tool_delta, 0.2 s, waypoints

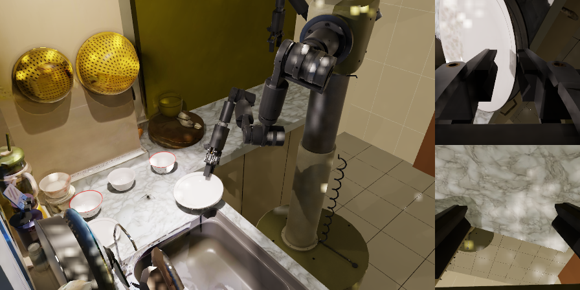R 307 631 1829, -2 100 1, 52 0 85, 78. L -38 900 1112, -30 80 -52, 33 60 73, 19. Base. Head 51 50. Camera 963, 0 56 83, 100 0 0

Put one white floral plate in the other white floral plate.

R501500499500500500500 L500504497482500499501 B500500500 E499500
